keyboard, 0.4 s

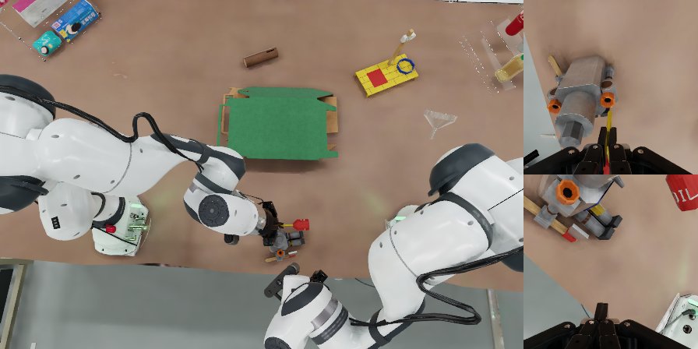R 179 997 -52, 40 84 37, 56 -54 62, 0. L 60 956 98, 45 89 1, -2 0 100, 6. Camera 1114, 1 96 26, 100 -1 0

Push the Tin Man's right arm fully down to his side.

R> a51 f24 w6 i3 q29 j3 L> x5
